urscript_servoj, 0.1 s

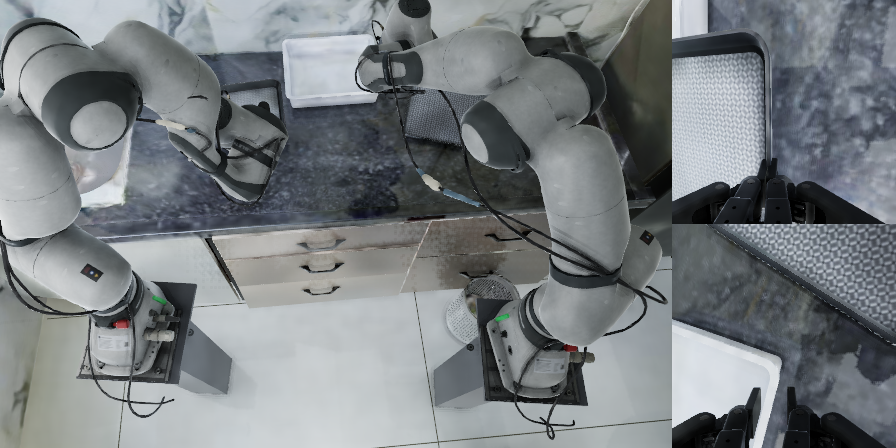R joints 46 39 -19 -97 18 150 84, 657 -108 109, 26 10 -96, -88 -38 -28, 26. L joints -26 19 -21 -136 -107 209 146, 434 251 106, 44 4 -90, -88 -19 -44, 4. Camera -280 -11 1125, 44 1 -90, 5 -100 1
servoj([0.8021, 0.6829, -0.3311, -1.7006, 0.3221, 2.6178, 1.4709]) # right
rq_move(181) # right
servoj([-0.4556, 0.3267, -0.3752, -2.3742, -1.8748, 3.6402, 2.5429]) # left
rq_move(244) # left

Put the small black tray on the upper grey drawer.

servoj([0.6989, 0.5632, -0.2555, -1.8608, 0.3598, 2.7005, 1.2288]) # right
rq_move(180) # right
servoj([-0.5422, 0.3988, -0.3678, -2.2625, -1.9728, 3.7441, 2.5978]) # left
rq_move(255) # left
